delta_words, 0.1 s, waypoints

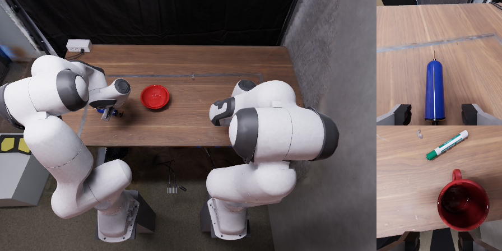R 232 965 535, -1 100 -1, 99 1 -15, 39. L -388 1019 657, -45 87 21, 26 -10 96, 53. Camera 1112, 2 88 47, 100 -2 0

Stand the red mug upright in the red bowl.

R right 4 down 12 away 6 tipaway 0 open 1 L left 7 up 16 near 3 tipnear 4 cw 3 tipright 5 open 1
